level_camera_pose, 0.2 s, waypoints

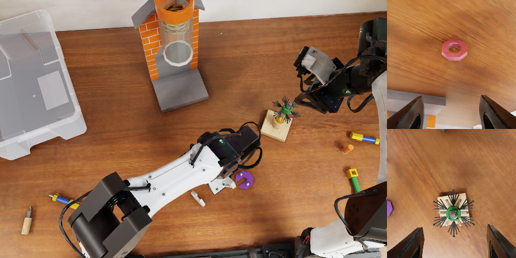R 260 660 354, -42 87 26, 52 0 85, 53. L 7 811 251, -27 87 40, -79 4 -62, 47. Camera 893, 0 93 37, 100 0 0
R565665338458587526552500585053 L502703313473587540421504438047

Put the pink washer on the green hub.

R565665338457586526553500585054 L501707313471587540421502438046
